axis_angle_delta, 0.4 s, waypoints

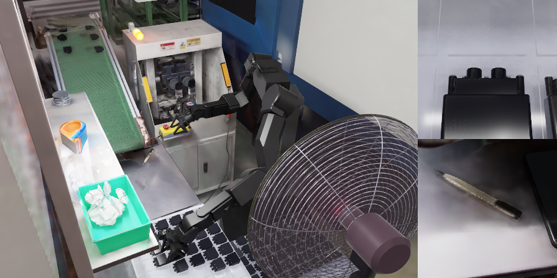R 469 -202 98, 81 16 -57, 20 -98 0, 73. L 531 604 23, 63 19 -75, 31 -95 1, 57. Camera 468 1565 1235, -9 -82 -56, -99 11 0

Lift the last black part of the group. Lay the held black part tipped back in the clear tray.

right position: 0.1 0.1 0.0; rotation: 0.94 -0.20 -0.29 0.6; gripper: 7.4
left position: -0.5 0.2 4.8; rotation: 0.73 -0.44 -0.52 0.9; gripper: 6.4
